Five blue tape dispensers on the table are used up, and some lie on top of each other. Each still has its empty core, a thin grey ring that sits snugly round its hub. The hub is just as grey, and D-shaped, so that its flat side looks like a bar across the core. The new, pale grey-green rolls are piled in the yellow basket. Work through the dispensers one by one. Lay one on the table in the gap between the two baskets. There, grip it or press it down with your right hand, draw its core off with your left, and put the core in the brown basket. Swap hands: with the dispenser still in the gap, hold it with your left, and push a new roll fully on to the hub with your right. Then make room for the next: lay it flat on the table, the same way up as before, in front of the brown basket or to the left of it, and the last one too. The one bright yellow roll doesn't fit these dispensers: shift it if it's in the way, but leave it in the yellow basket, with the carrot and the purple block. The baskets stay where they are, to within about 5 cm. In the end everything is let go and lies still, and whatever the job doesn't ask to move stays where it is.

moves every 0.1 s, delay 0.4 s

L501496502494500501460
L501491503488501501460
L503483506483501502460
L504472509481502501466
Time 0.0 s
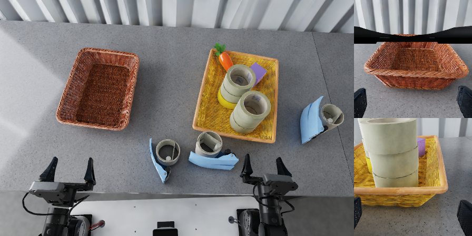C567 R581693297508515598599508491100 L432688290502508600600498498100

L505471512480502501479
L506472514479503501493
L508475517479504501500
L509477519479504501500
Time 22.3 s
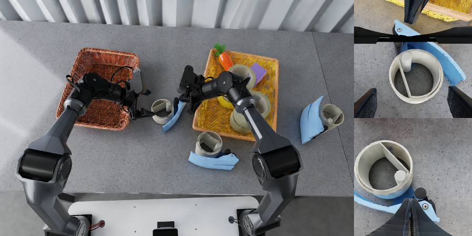C567 R513697349442579518528499596000 L487694342570570516522500403084

R498515501 L525510499500506500500
R498514500 L517512500500504500500
R498514500 L511513500
R498514500 L509513500501502500500
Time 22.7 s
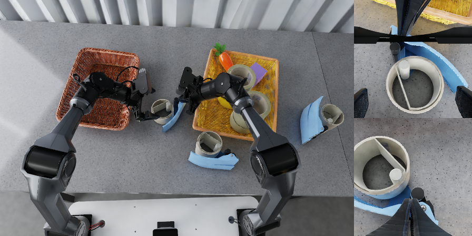C567 R513700350442579519528497596000 L492696342570570513518500402096

R498513500 L507511499
R499511500 L505511498
R499510500 L503512497
R498510499 L502513497
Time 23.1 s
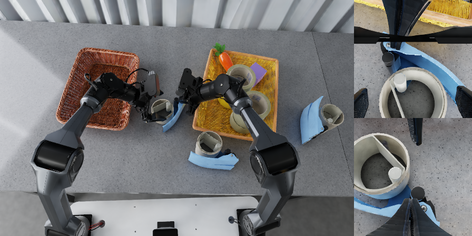C567 R513702351442579519528497596000 L498700343571570510514500401096

R499510499 L501513497
R499510500 L502512496
R499507500 L501509496
R500507499 L501507496
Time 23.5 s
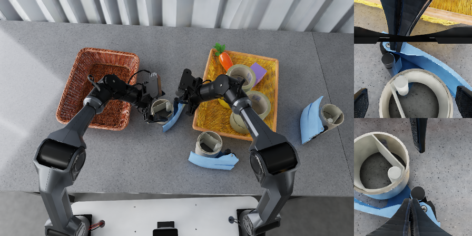C567 R513702351442579519528497596000 L499703343571570510513501401096

R500507499 L501505496
R500506499 L501504496
R500506498 L501503496
R500506498 L501503495
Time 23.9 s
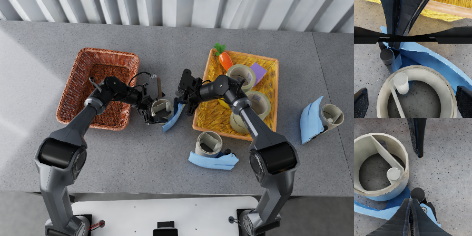C567 R512703351441579519529498596000 L499705343571569510513502401096

R500506498 L501503496
R501505498 L501502497
R501505498
R500505498
R500505498
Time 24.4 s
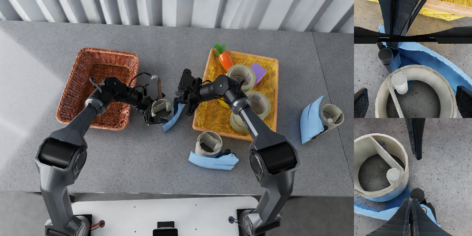C567 R512703351441579520529498596000 L499706343571570510513501401096

R501505498
R501505498
R501505498
R501505499
R500506498 L500500500499500500477
R501507498 L500500500499500500477
R501507498 L500500499499500500490
R501506498 L500499499500500500492
R501506498 L500490500500500500492
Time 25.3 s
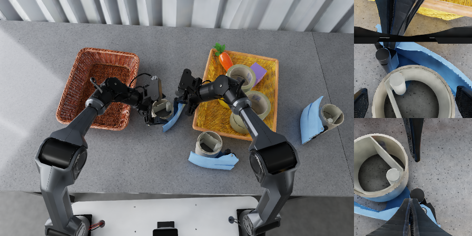C567 R512703351441579520529498596000 L499706343571570509512501401090

R501506498 L500481500500500500492
R501506498 L500471500500499500490
R501506498 L500463501501498499490
R501506498 L500459500502497499490
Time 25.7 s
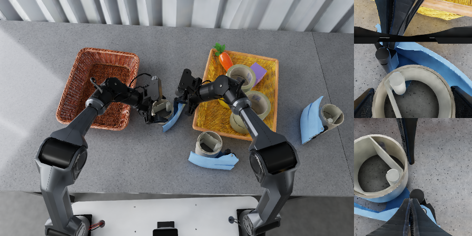C567 R512703351441578520529498596000 L499706342571570509513500401082

R501506498 L500460501502496499490
R500502500500500500500 L494465506502493500490
R499498501500501501500 L487470511502491500490
R497485505502502503500 L479475517502489500490
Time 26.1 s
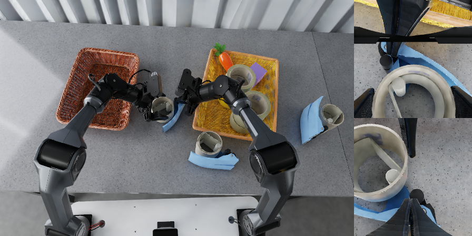C567 R512703351441578520529498596000 L499700342571570509514498401082

R495472508504503505500 L472477523503488499490
R501461507504507505500 L468479527503487499490
R508450506504510504500 L467480528504487499490
R518442504504512503500 L467481528504487500490
